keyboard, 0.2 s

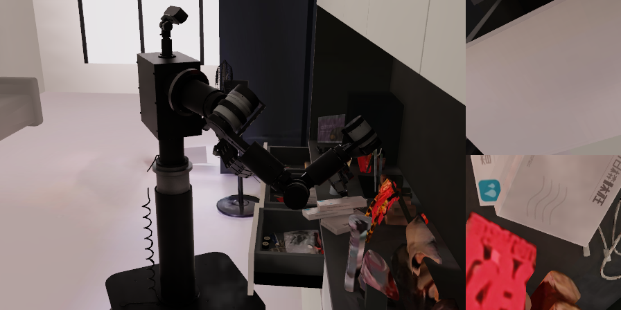R 409 703 1570, 45 84 -29, -38 -11 -92, 113, tips -110 -42 144, -159 -171 132, -133 -191 130, -106 -210 123. L 54 904 2381, 73 30 62, 64 4 -77, 114, tips -112 41 144, -161 174 130, -135 196 130, -109 215 121. Base. Camera 821, 0 34 94, 100 0 0

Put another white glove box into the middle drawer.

R> d13 f13 s4 q1 x1
